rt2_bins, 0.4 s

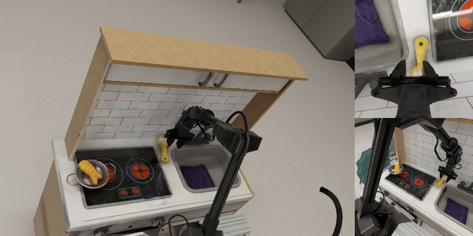R 353 -108 108, 1 1 -100, 17 98 1, 31. Camera -203 498 912, 54 -54 -65, -34 -84 42

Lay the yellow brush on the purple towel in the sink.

0 131 134 129 127 128 125 109
